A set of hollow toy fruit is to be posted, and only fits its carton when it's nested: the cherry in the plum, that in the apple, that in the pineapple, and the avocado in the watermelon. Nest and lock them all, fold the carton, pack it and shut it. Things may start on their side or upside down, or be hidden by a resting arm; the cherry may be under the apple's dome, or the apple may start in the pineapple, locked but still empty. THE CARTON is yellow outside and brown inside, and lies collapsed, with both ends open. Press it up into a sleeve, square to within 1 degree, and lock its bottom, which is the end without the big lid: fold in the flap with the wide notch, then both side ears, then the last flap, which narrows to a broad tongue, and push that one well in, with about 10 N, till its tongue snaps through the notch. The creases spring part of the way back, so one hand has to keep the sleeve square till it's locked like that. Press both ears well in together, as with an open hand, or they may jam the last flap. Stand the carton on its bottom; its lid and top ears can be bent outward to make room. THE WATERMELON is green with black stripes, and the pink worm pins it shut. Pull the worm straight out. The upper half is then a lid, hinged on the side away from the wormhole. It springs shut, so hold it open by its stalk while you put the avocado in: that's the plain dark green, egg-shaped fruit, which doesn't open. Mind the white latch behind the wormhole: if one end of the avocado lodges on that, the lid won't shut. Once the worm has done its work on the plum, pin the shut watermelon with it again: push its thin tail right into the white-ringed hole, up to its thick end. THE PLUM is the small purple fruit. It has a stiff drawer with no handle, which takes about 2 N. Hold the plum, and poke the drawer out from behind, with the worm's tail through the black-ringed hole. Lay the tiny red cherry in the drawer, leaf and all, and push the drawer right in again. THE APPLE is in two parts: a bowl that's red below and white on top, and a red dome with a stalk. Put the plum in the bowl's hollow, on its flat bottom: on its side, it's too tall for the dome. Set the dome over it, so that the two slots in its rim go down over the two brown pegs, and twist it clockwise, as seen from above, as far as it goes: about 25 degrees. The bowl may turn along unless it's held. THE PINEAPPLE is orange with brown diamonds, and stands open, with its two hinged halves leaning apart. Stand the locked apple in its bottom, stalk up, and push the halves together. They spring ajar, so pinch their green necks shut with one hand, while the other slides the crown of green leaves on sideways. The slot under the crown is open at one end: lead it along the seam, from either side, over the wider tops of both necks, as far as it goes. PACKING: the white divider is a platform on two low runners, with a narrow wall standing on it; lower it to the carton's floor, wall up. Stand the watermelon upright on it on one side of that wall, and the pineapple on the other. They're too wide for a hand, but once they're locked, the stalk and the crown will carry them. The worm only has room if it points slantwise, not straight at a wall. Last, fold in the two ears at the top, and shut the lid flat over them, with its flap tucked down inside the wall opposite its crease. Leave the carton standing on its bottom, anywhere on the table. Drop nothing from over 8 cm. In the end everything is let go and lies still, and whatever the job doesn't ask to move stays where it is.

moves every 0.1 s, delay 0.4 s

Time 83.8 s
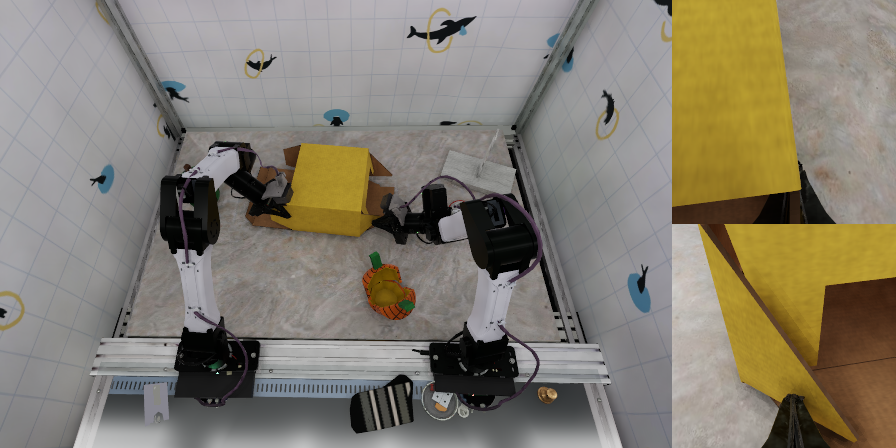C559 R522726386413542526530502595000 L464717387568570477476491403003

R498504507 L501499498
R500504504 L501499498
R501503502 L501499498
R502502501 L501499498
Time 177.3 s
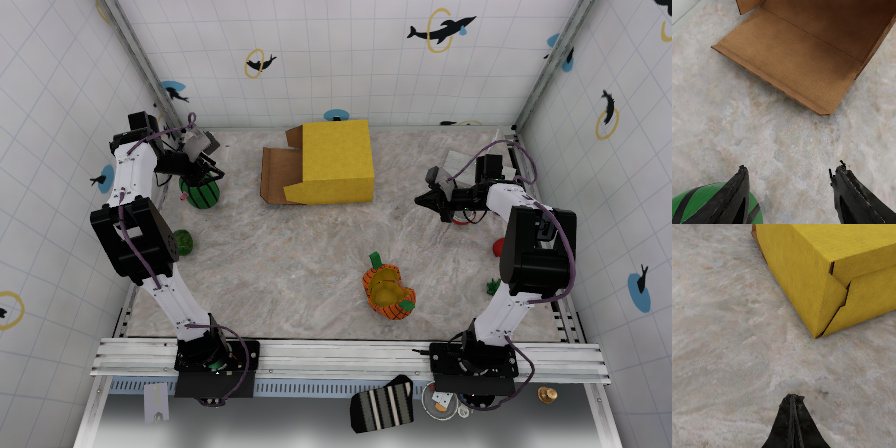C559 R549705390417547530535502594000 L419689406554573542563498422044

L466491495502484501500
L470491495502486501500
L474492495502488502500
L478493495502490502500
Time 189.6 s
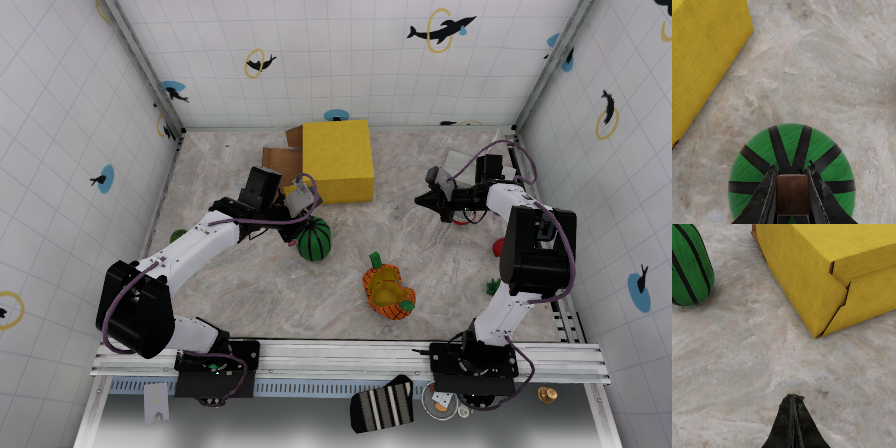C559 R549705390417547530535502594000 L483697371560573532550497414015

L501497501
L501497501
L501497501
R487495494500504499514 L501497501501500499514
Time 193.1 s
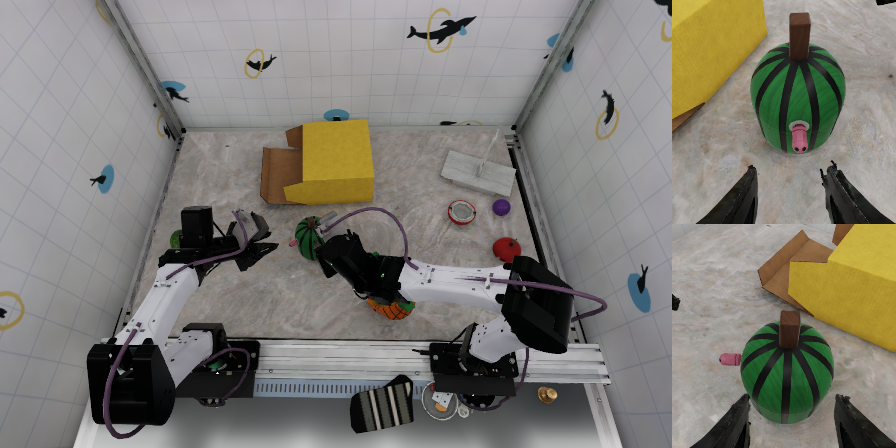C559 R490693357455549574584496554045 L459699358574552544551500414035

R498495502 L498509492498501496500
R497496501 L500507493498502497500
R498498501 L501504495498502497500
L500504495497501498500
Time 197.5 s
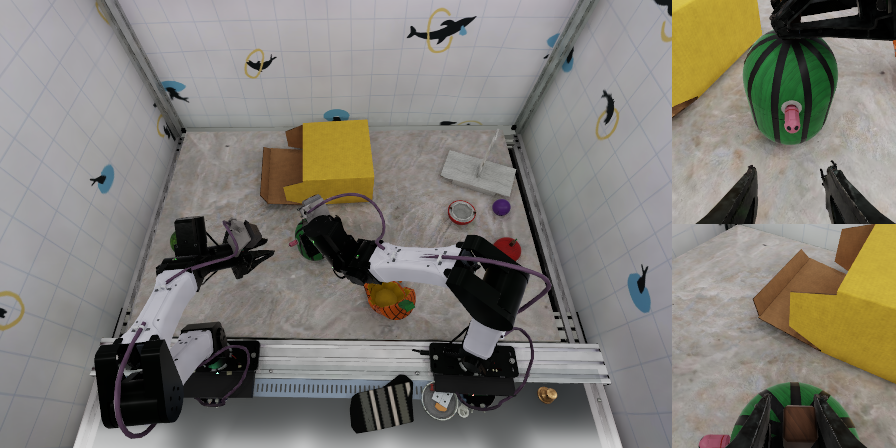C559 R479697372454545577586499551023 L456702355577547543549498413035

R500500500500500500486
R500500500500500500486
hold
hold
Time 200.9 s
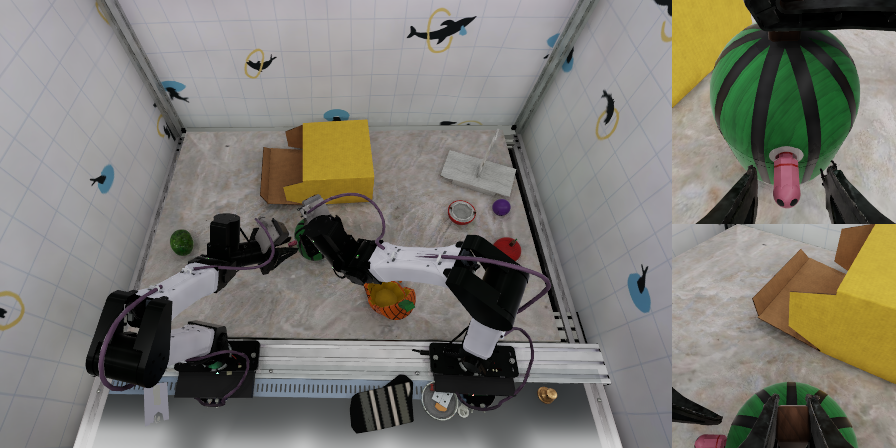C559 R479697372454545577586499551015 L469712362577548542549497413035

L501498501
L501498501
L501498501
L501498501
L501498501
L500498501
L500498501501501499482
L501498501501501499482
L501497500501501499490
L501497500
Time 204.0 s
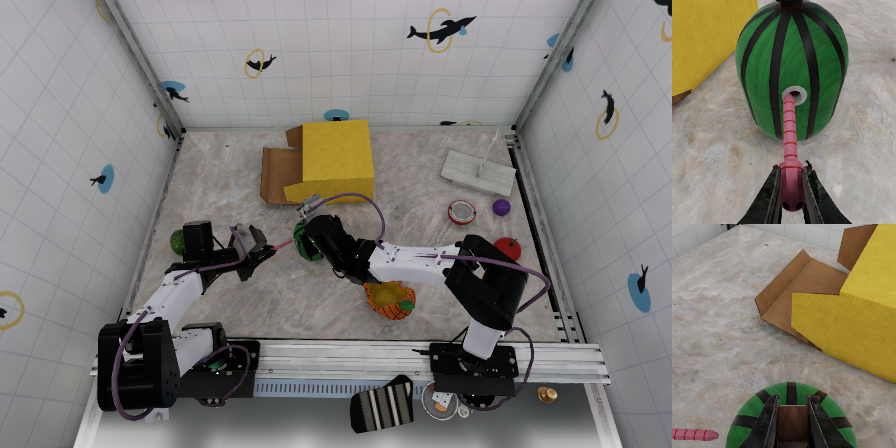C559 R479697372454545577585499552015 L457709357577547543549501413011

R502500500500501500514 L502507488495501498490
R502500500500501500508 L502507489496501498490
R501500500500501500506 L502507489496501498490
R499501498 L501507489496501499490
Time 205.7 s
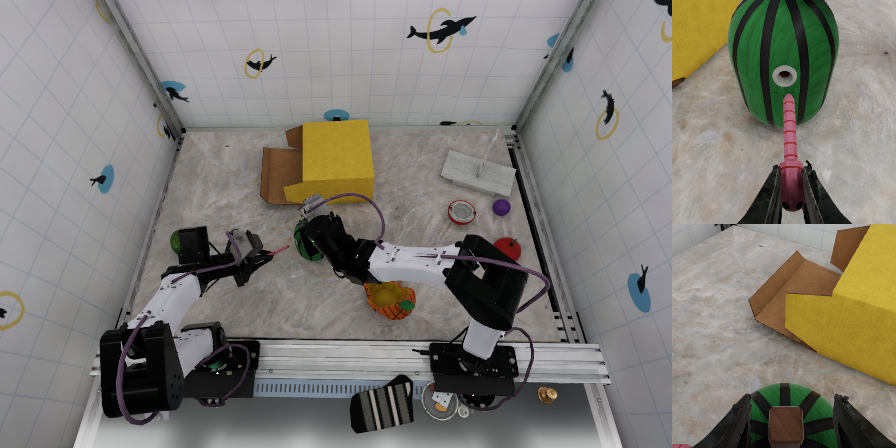C559 R480697373456544578586498550044 L455711354577548542549498413011

hold
hold
R505497494 L503497487498501499490
R510495487499501499500 L507494472496502499490
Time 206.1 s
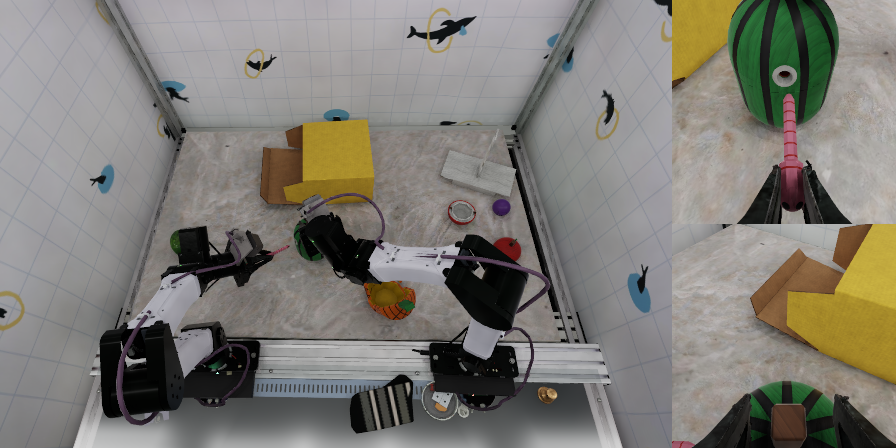C559 R480697373455545577586498551044 L455711354577548542549498413011

R516494482 L510492459494504499490
R519487477 L512491453492505499490
R520483476501501501500 L513493449490506498490
R518486483 L511497458490505498490
R529492494500505500500 L509495469494504499490
R539499503499508498500 L508493478498504499490
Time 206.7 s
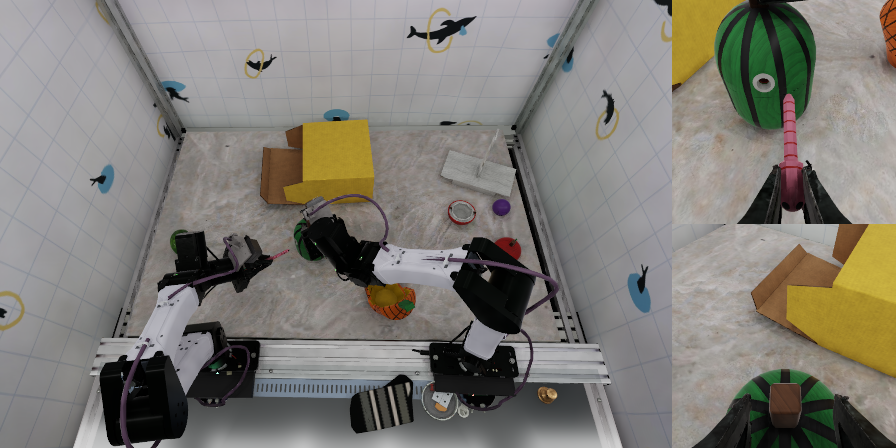C559 R482696369455546576586498552044 L456707348577547542548500412011

R549503507498509497500 L507489483502504500490
R539502508498508498500 L505490489502503500490
R539502508498508498506 L504492493
R539504507497507498506 L503494497
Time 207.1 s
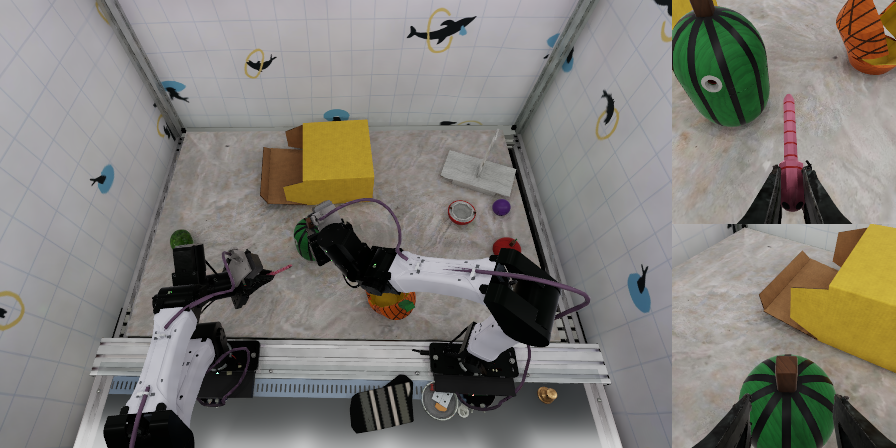C559 R486691363453545576585501553044 L459704337579547538545497411011

R547506508496507497500 L502493499
R536504506497505498500 L501492500
R534506505497504499500 L501492500
R535510504496504498500 L501492500
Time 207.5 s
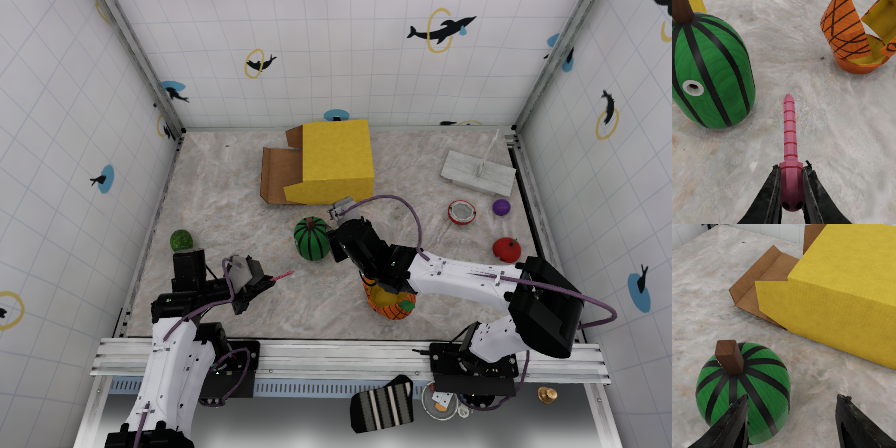C559 R498690366459547578589500546048 L460703334580547537543498410011

R545512506495505497500 L501494501
R533508504497503498500 L501497500
R531509503497502498506
R533512503496502497506
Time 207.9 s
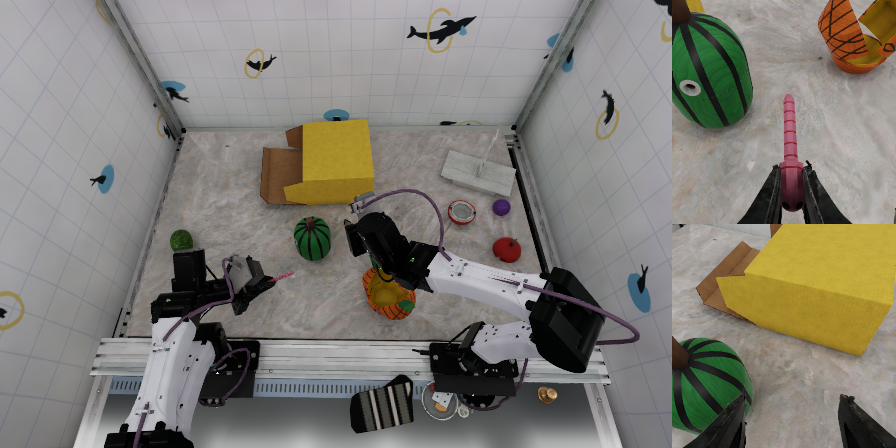C559 R510690369465549580592502540050 L460703333580547536542498409011

R542515505496504496500
R531510503497502497500
R529512502497501497500
R531514503497501497500
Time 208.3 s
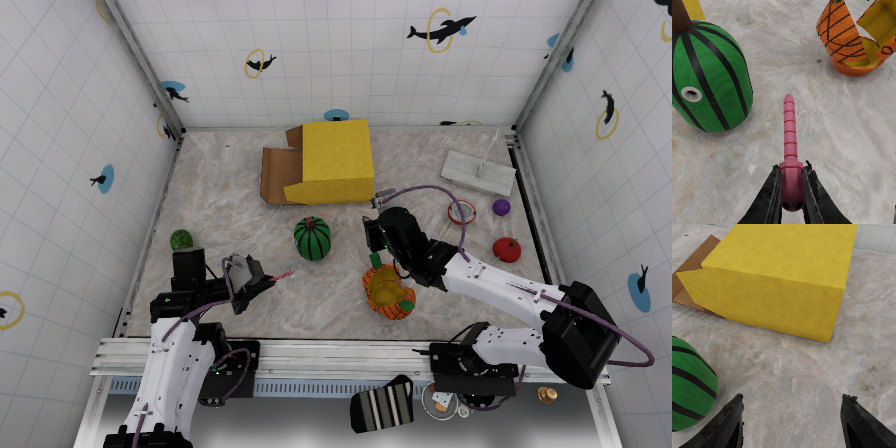C559 R522692371470552580594503533054 L460702333580547536542499409011

R541517505496503497500
R529512502497501497500
R526511502497500498505
R529512503497500498505
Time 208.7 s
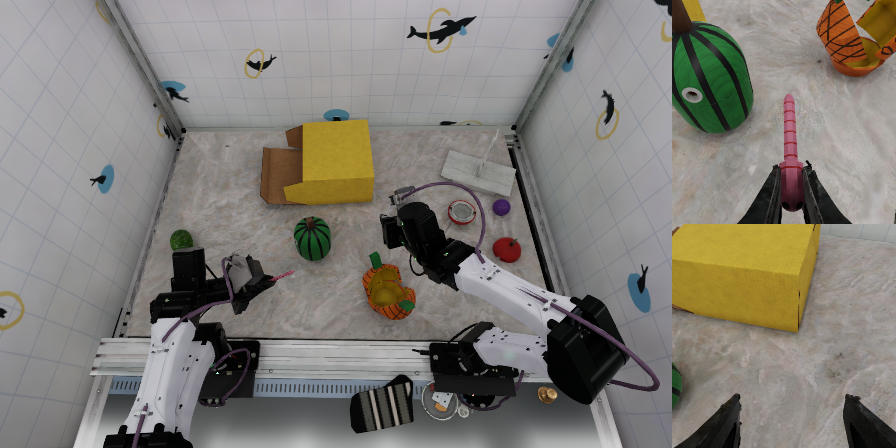C559 R533694374475554580596504527055 L460702333580547536542499409011

R538515505496502497500
R528512503498501497500
R524511502498499498500
R528513502497499498500
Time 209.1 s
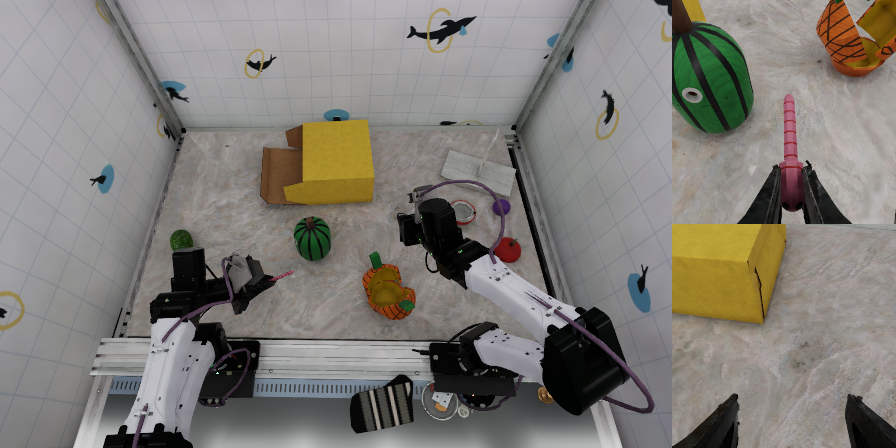C559 R545698376480557579598504522058 L460702333580547536542499409011

R537513506497502498500
R526511504
R523514503497499498506
R527517504496499498506
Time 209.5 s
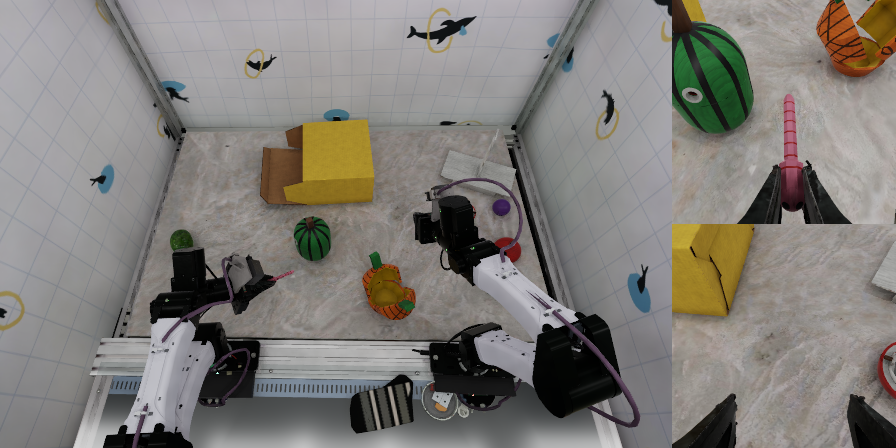C559 R556701378485560578599504516060 L460702333580547536542499409011

R537519507496501498500
R526514506498500498500
R522511507499499498500
R526509510500499499500
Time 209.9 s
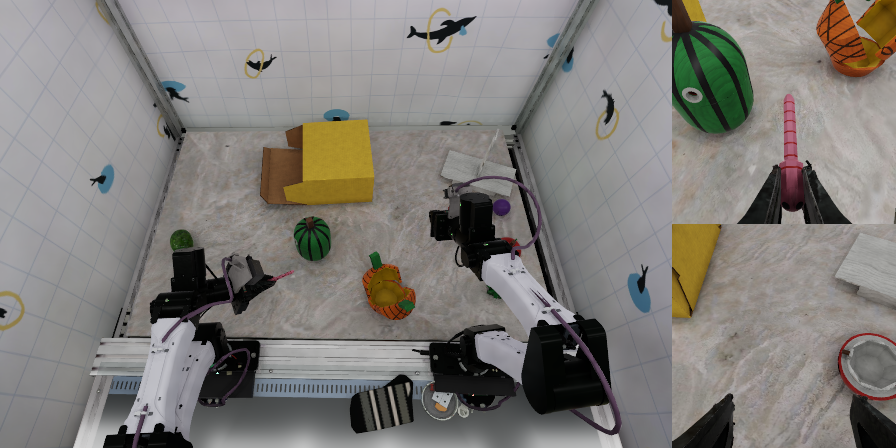C559 R567703380490562578599503510064 L460702333580547536542499409011

R536511512499501499500
R527505512
R524499515503499498505
R528495519504499497505
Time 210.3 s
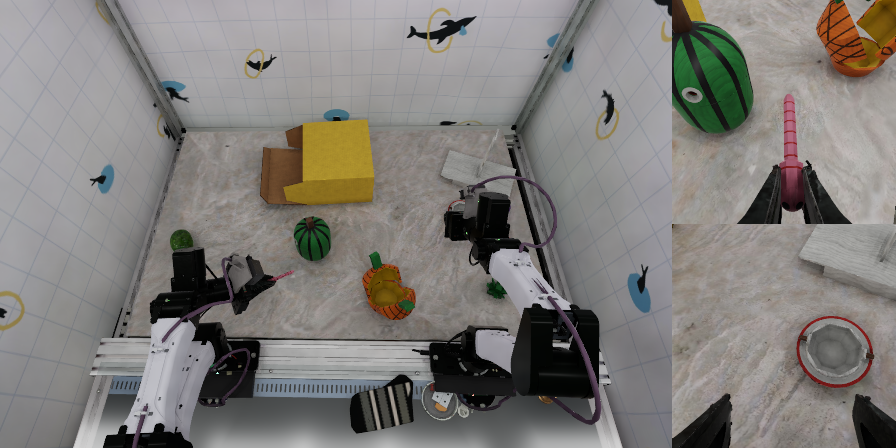C559 R578708380494567574600503505065 L460702333580547536542499409011

R538498521503501497500
R530498518503500497500
R528498517503499497500
R529499517503499497500
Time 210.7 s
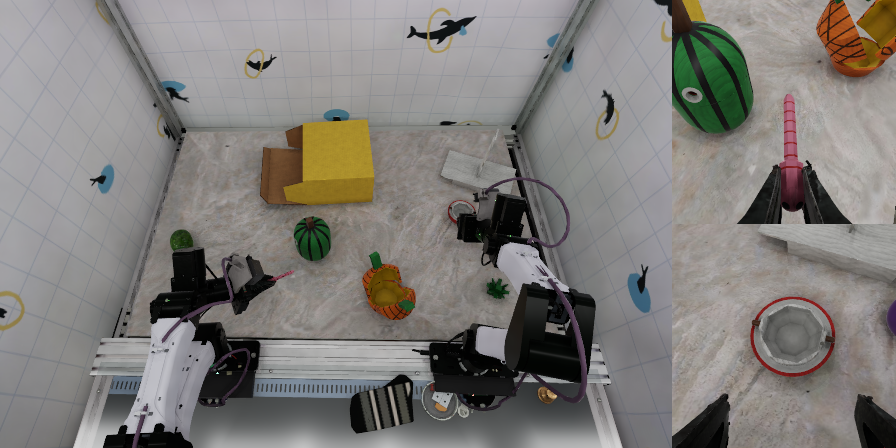C559 R587713380497571571600504500067 L460702333580547536542499409011

R534500518502501497500
R530500516502501497500
R523498515503499497505
R520498514503499497505
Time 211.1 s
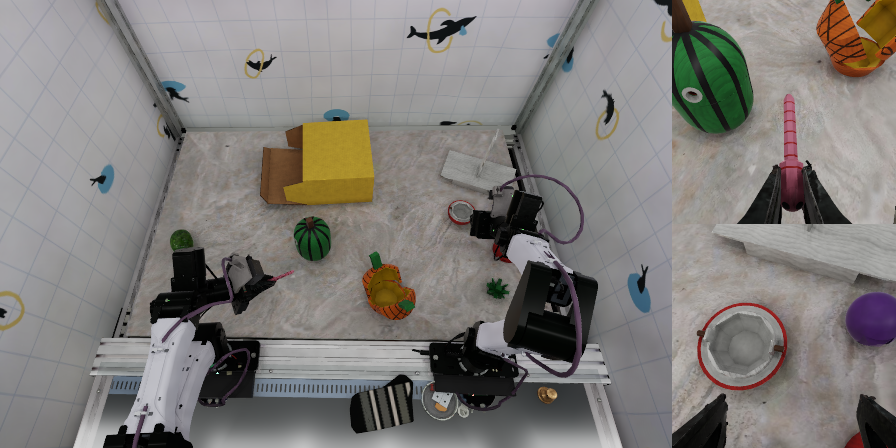C559 R598716383501572569600503495070 L460702333580547536542499409011

R518498513503499498500
R515497512503499498500
R513497512503498498500
R512497511503498498500
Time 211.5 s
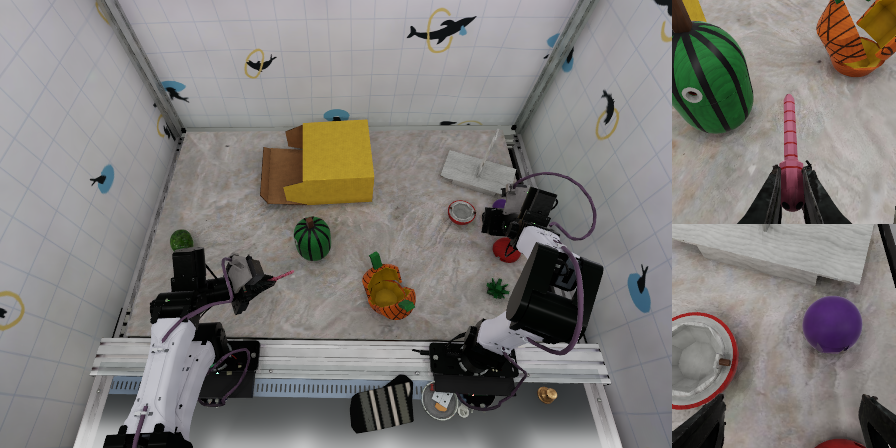C559 R607718385505574567600502490073 L460702333580547536542499409011

R512498511503498498500
R512498510503499498500
R511497511503499498500
R508496511503498498500
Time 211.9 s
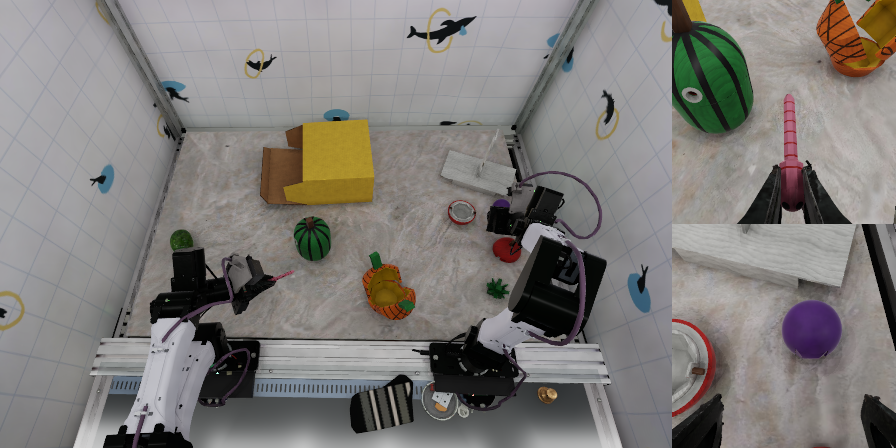C559 R611719386506574567599502489074 L460702333580547536542499409011

R506495510503498498500
R505496509503498498500
R504497508503498498500
R504497508503498498500
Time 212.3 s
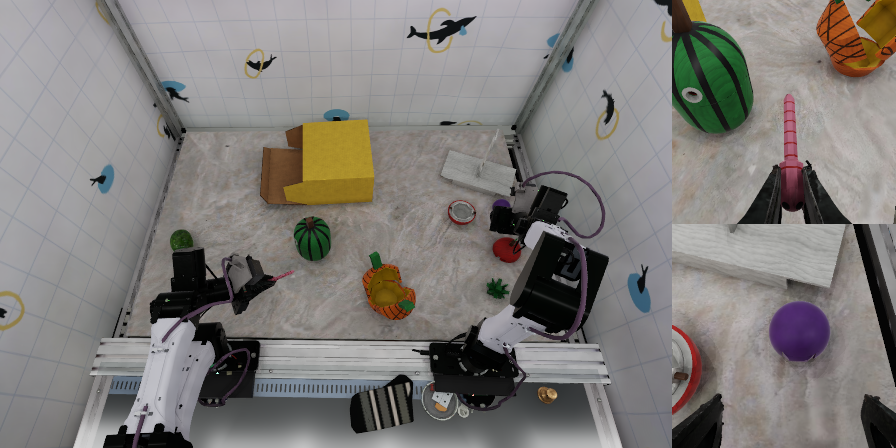C559 R613719387507574567599502488074 L460702333580547536542499409011

R504497507503498498500
R503496505
R502497503
hold
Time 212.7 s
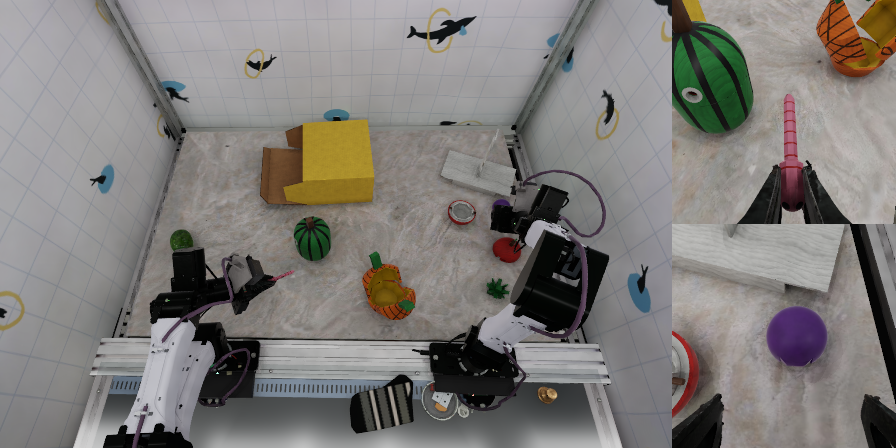C559 R614719387507574567599501488074 L460702333580547536542499409011

hold
hold
hold
R503507510500505500500
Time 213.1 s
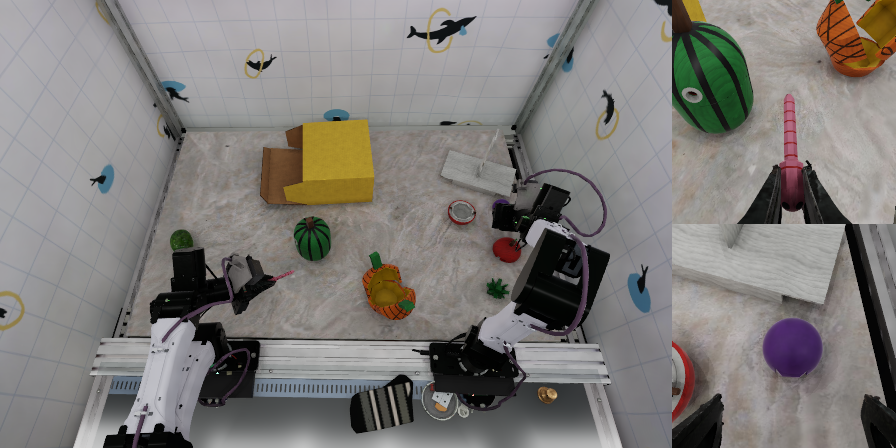C559 R615718389507572569599500490074 L460702333580547536542499409011

R505512521502509500500
R506511519502509500500
R504510517501507499500
R506507516502506499500
R506509518501505499500
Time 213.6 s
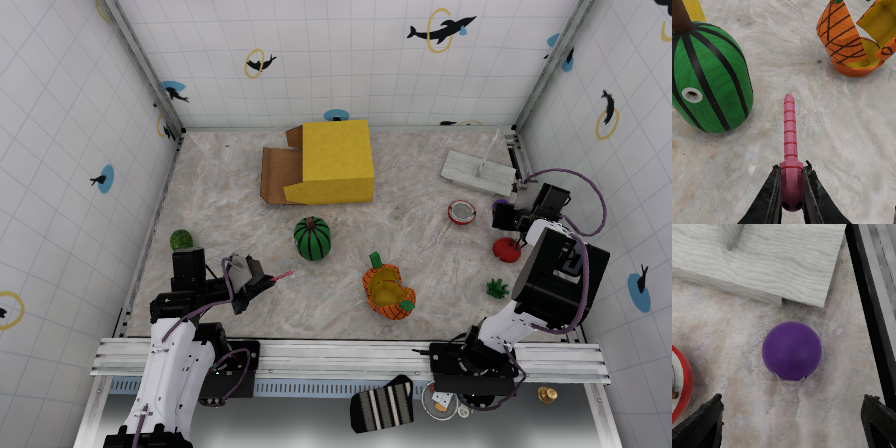C559 R616719391507572569599500489074 L460702333580547536542499409011

R504512515500504499500
R502511512500504499500
R502505508500503499500
R501504506500503499500
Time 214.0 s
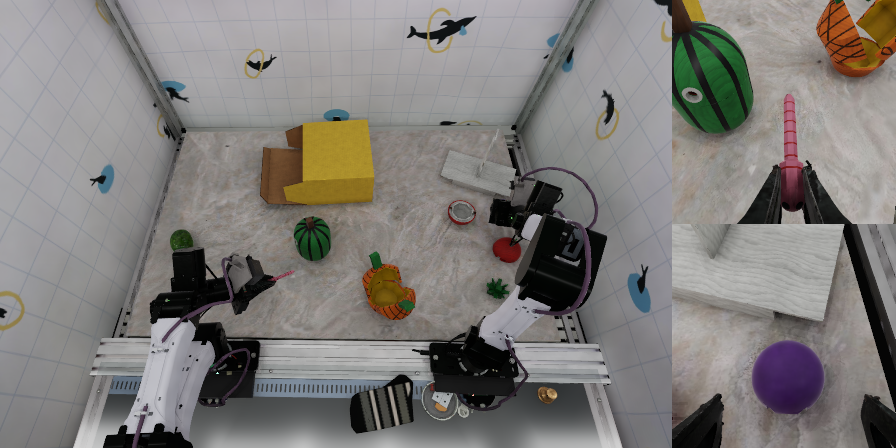C559 R617724396509571569599501486074 L460702333580547536542499409011

R501505506500503499500
R501508506499503499500
R500510505498503500500
R500509505498503500500
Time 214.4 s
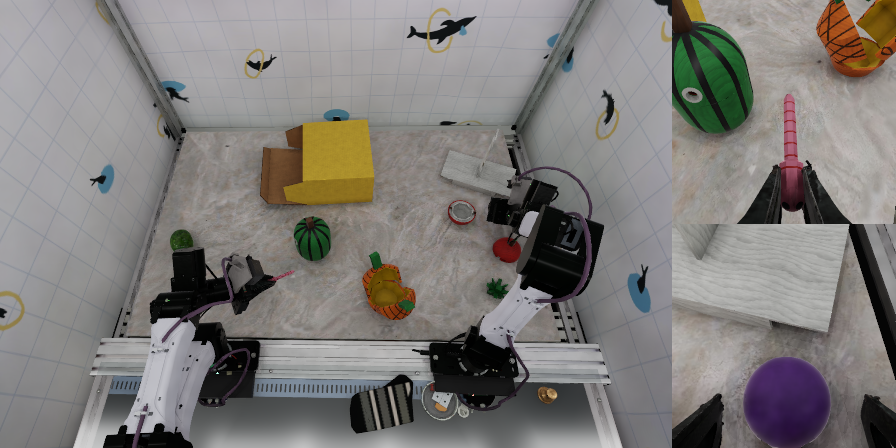C559 R617727399509571569599501485074 L460702333580547536542499409011

R500506504499503499500
R500504502499503499500
R499503501499503499500
R500502500499503499500
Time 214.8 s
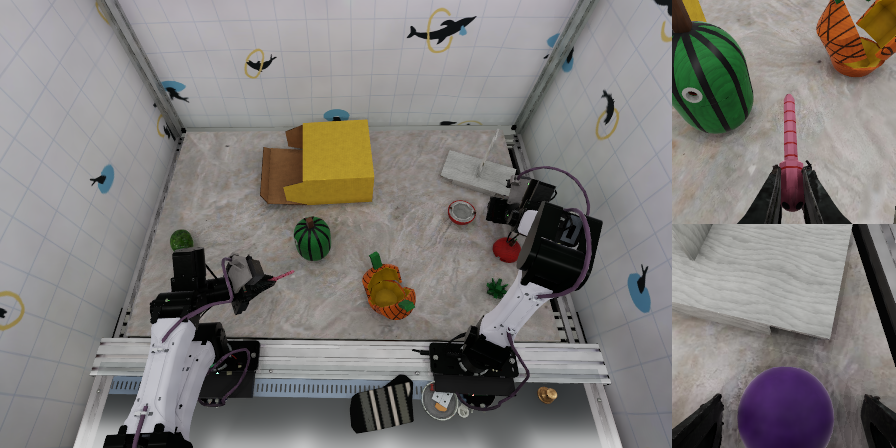C559 R618729401509572569599501485074 L460702333580547536542499409011

R500502500499503499500
R500503500499503500500
R500502500
R500502499
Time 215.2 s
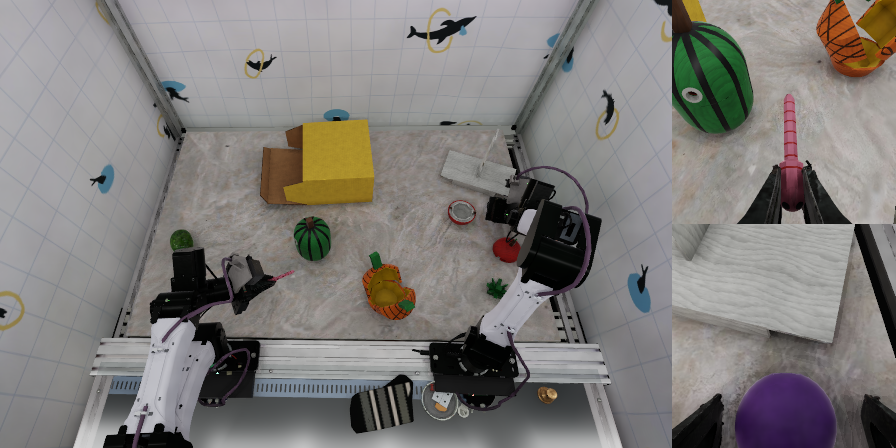C559 R618730402509572569599501485074 L460702333580547536542499409011

hold
hold
hold
hold
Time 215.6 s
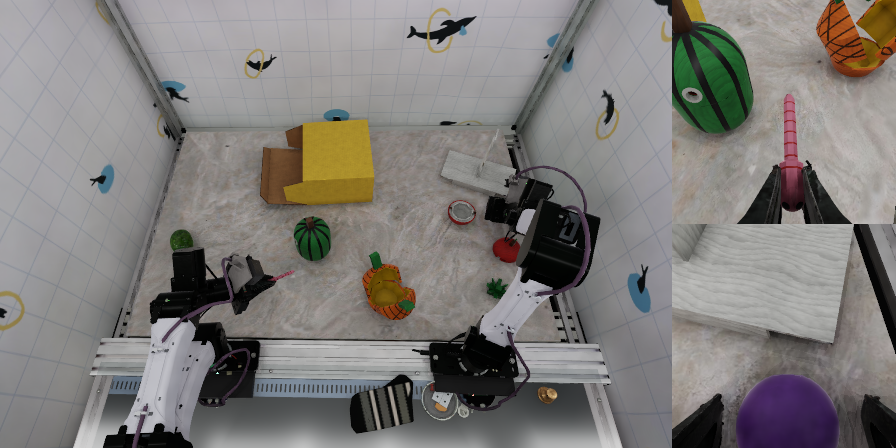C559 R618730402511572569599501484074 L460702333580547536542499409011

hold
R499501500499499500495
R499501500499499500495
R499500500500499500494
R499501500499500500494
R499501499499500500494
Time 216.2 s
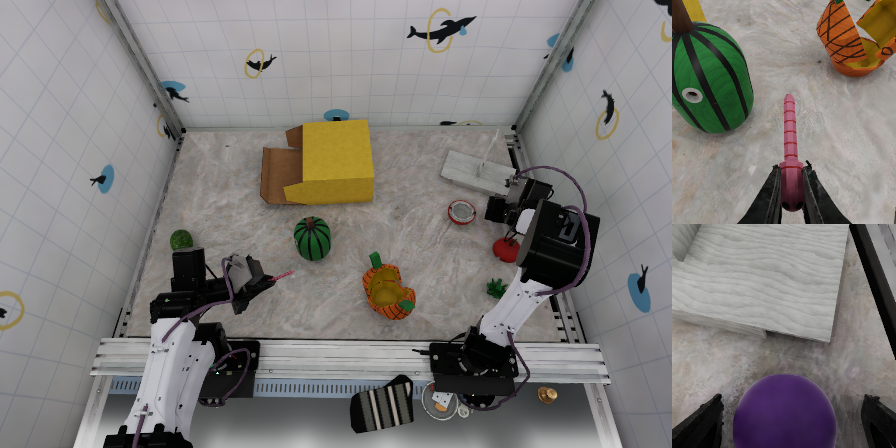C559 R618730402512572568598501482074 L460702333580547536542499409011

R499501499499500500494
R500501499499500500494
R500501499499500500494
hold
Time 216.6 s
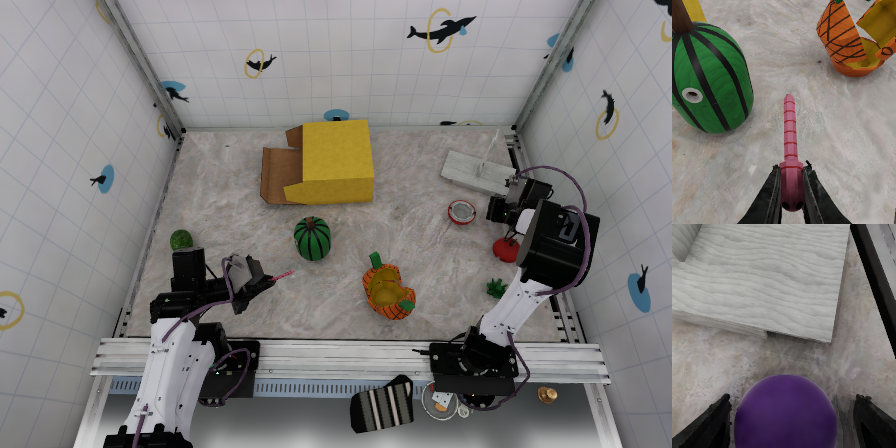C559 R618730402511572568598501483065 L460702333580547537542499409011

R500502498
R500502498
R500501498
hold
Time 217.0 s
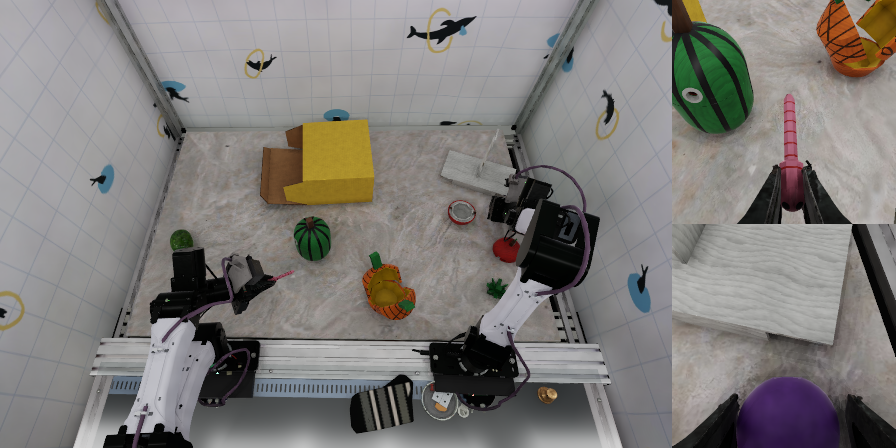C559 R618730402511572569598501483057 L460702333580547537542499409011

R500500499500500500495
R501500500500500500495
R501500500501500500494
R501499500501500500494
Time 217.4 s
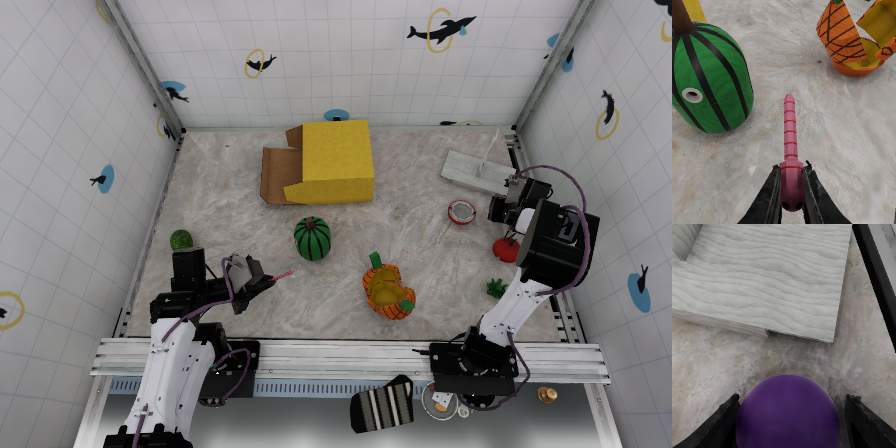C559 R617730402511573568598501483056 L460702333580547537542499409011

R500500500501500500494
R500500500501500500495
R500500500501500500495
R500500500500500500507
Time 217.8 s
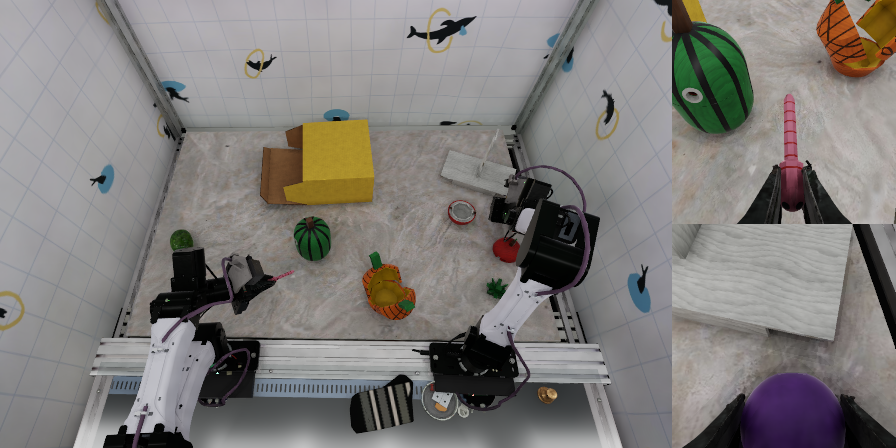C559 R617731402511573568598501483050 L460702333580547537542499409011

hold
hold
hold
hold
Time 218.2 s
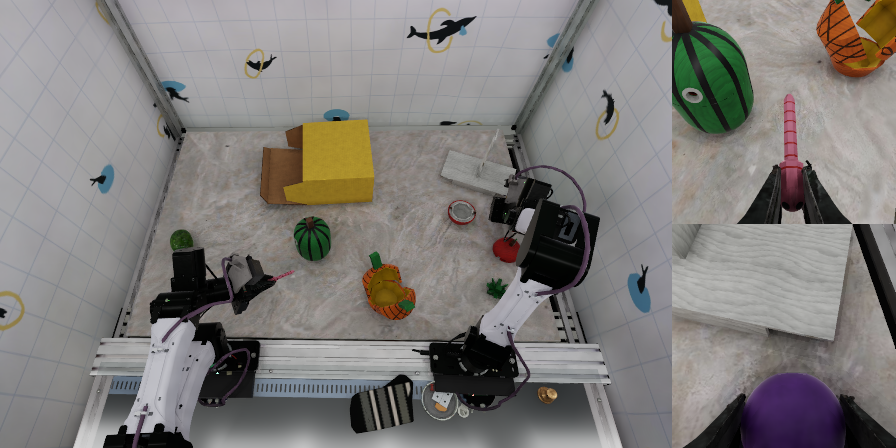C559 R617731402511573568598501483050 L460702333580547537542499409011

R498504496498500501500
R496509491495500502500
R494496492495498502500
R491483493496495502500
R485470492498493501500
R480457492502491499500
R470453492505485499500
R459459489504481500500
R456474485501479501500
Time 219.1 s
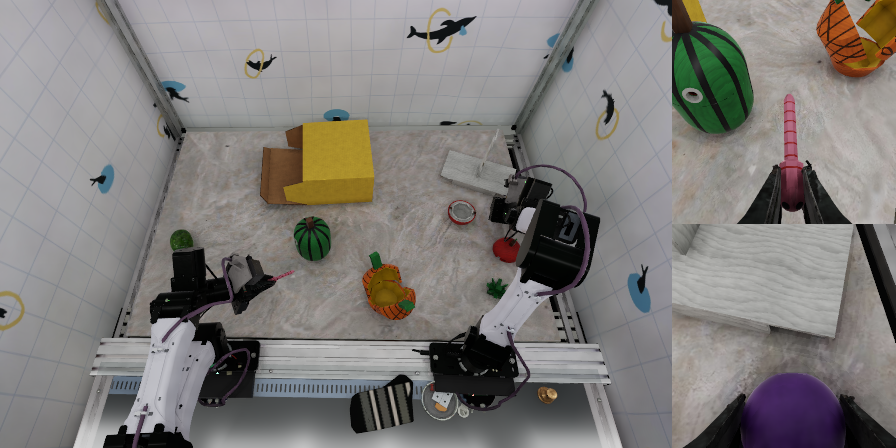C559 R617730400510575566599501483050 L460702333580547537542499409011

R452484479498478502500
R450486476497477502500
R452484477498478502500
R451480477500478502500
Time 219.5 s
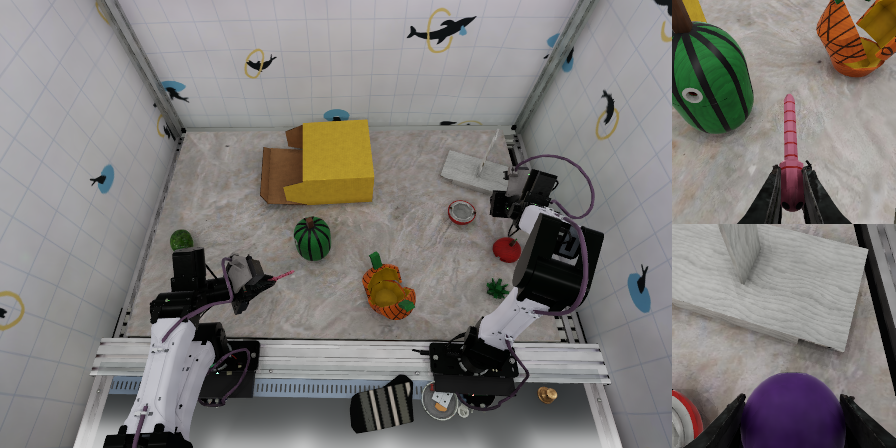C559 R611717400505571570600499494050 L460702333580547537542499409011

R451480476500477502500
R453483476499478502500
R452483475498477502500
R451483474498477503500
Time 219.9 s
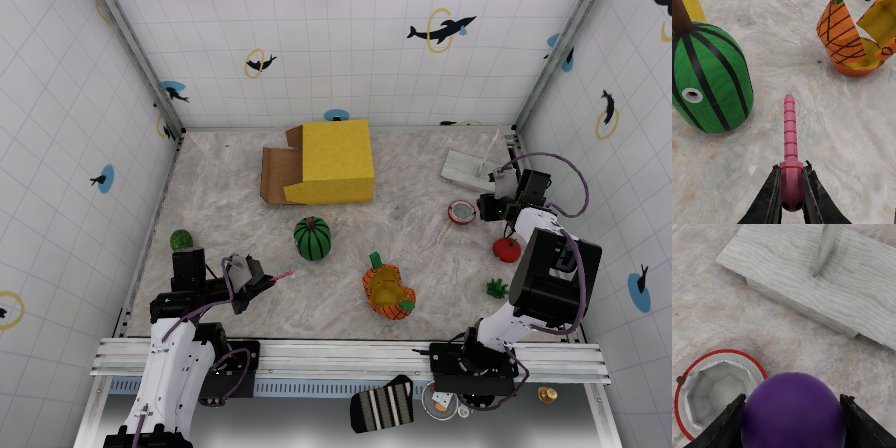C559 R599713395492572569599499513050 L460702333580547537542499409011

R454483475499478503500
R453479475500478503500
R453477475500478502500
R455476476500478502500
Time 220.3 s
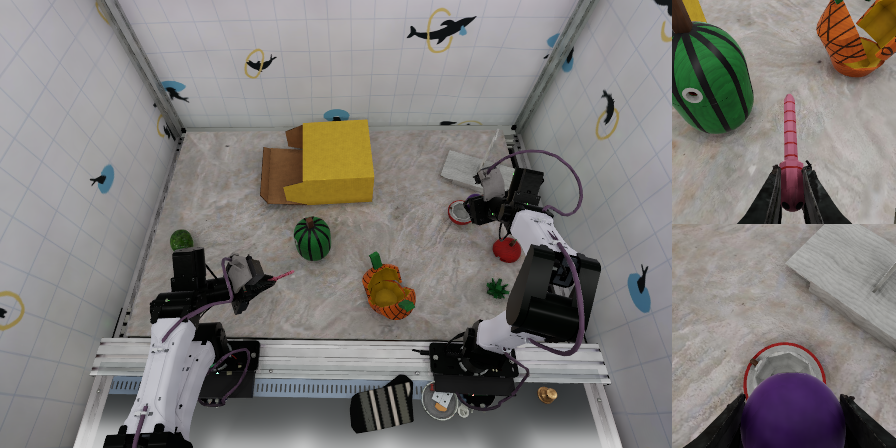C559 R587708391479572566595499531050 L460702333580547537542499409011

R455473477500478503500
R455471478501478503500
R457472478501479503500
R455472476501478503500
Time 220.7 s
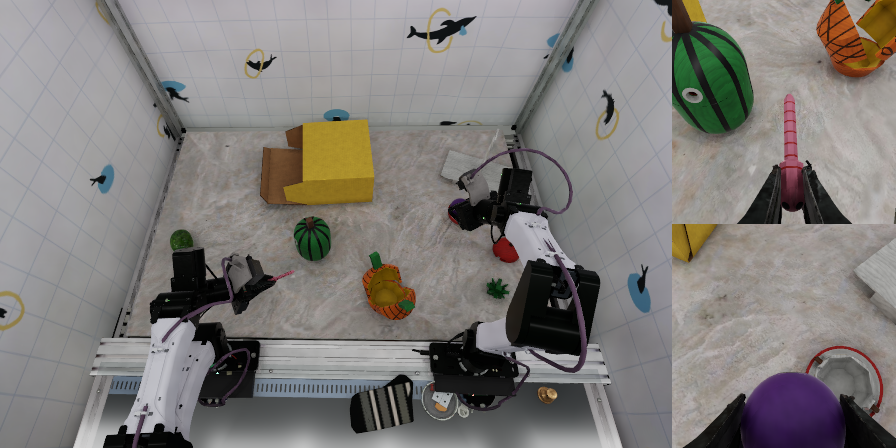C559 R575705385467574559587500549050 L460702333580547537542499409011

R456471475501478503500
R458472476501479503500
R458471474501479504500
R457471473500478504500
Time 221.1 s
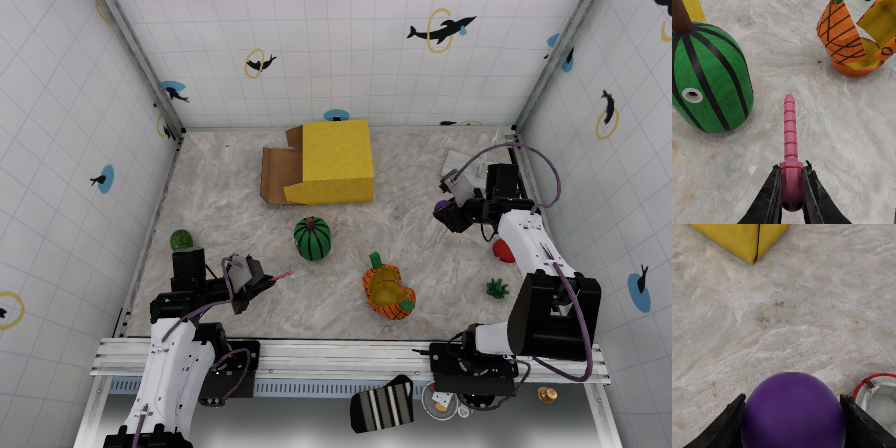C559 R564701381457574552578500563050 L460702333580547537542499409011

R459471473500479504500
R458471473500479504500
R458473471499479503500
R460476472498480503500
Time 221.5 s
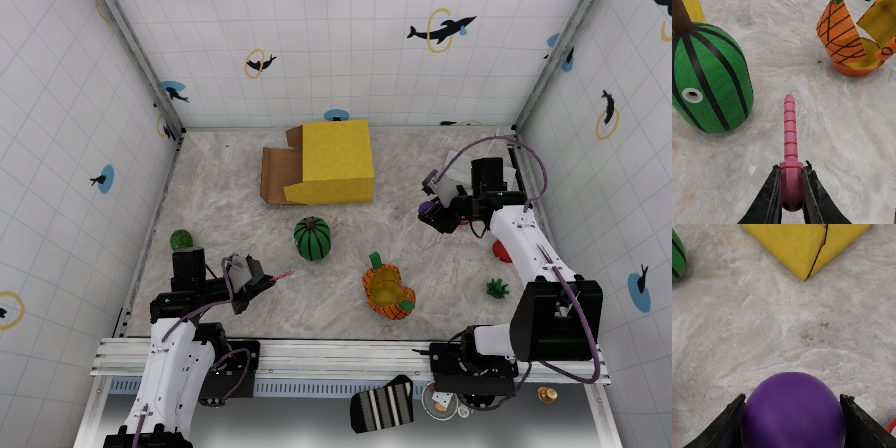C559 R553696377448574543564500577050 L460702333580547537542499409011

R459479472498479503500
R459484472496478503500
R464488473496480503500
R463491472496479503500
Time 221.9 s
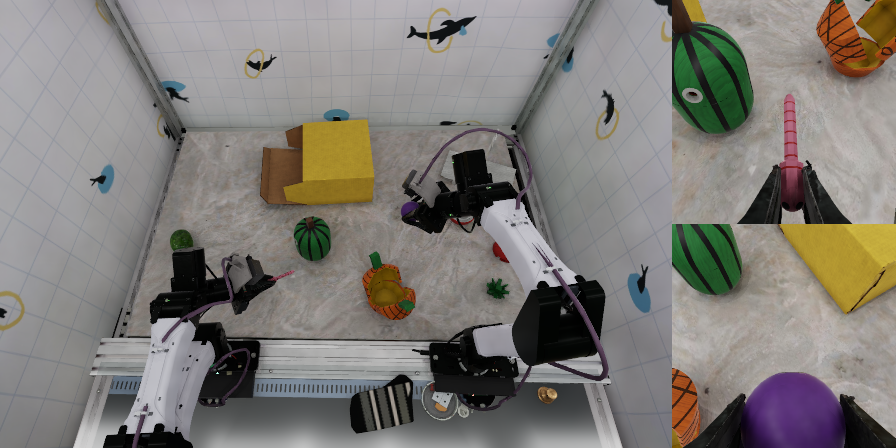C559 R539688371440573533546498589050 L460702333580547537542499409011

R461493470496478503500
R464494473496480503500
R464499473496480503500
R464502473497480503500
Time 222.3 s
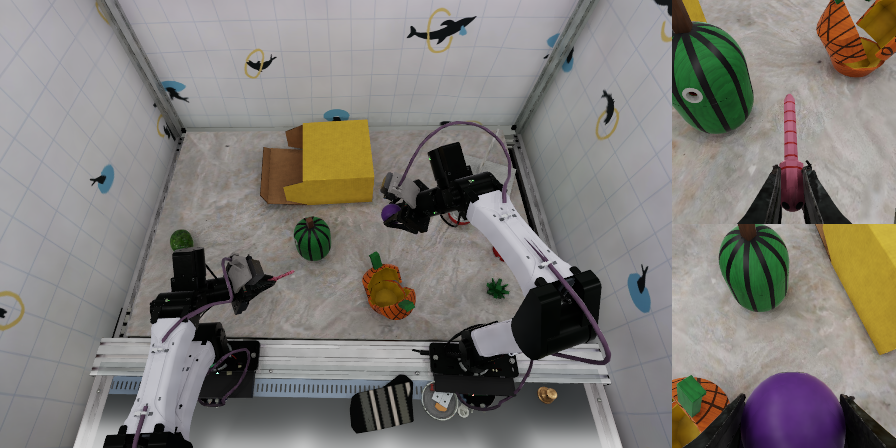C559 R527684366435573520528498596050 L460702333580547537542499409011

R464504473497480503500
R463508474497480503500
R463510476498481504500
R462512478499480505500
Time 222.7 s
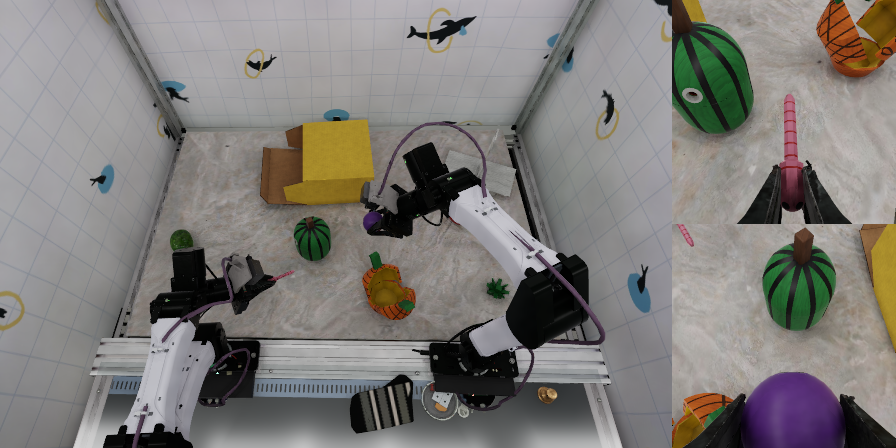C559 R517685362433573509512499599050 L460702333580547537542499409011

R461512479499480505500
R463511481500481506500
R467507483500483506500
R472504485500485506500
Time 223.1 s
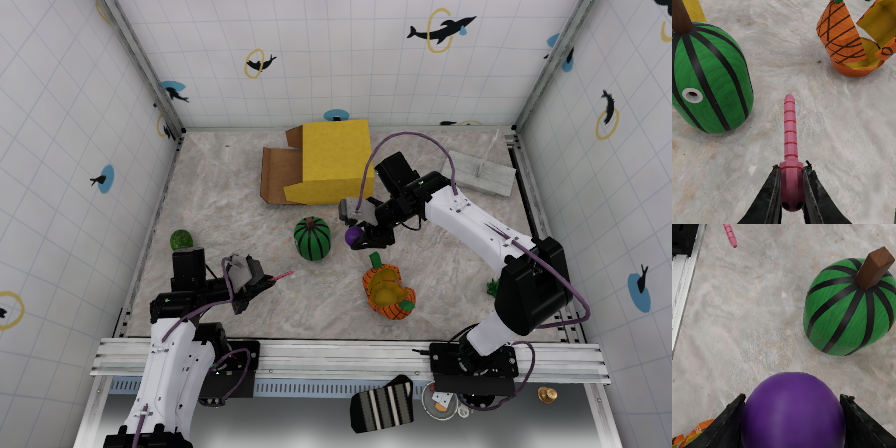C559 R505692354434575492491502600050 L460702333580547537542499409011

R480497489499489506500
R483496490499491506500
R484496489498491506500
R484497488498491505500
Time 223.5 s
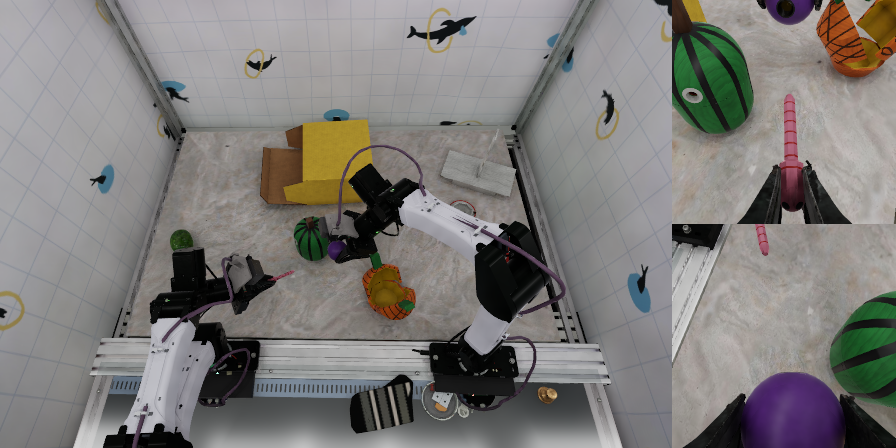C559 R495700349437575481475503597050 L460702333580547537542499409011

R485497488498491505500
R487496488497492504500
R487495489497493505500
R487495489497493504500
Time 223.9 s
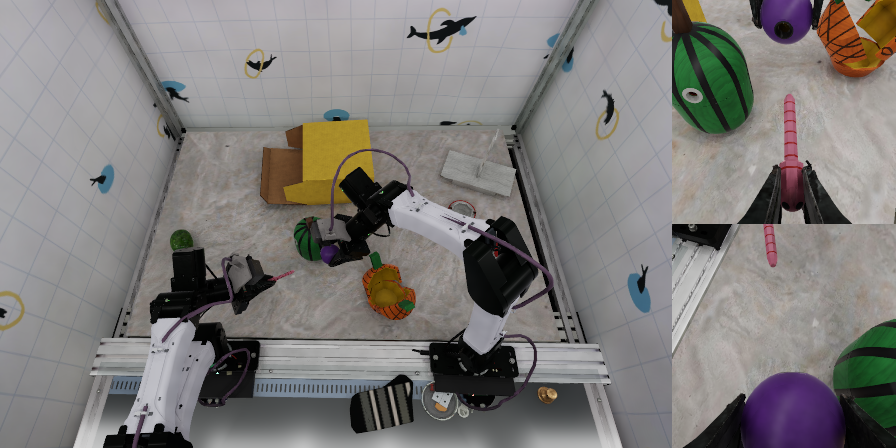C559 R491702348437575478468501595050 L460702333580547537542499409011

R488496488497493504500
R490494490497494504500
R493493490497495504500
R494492492497496504500
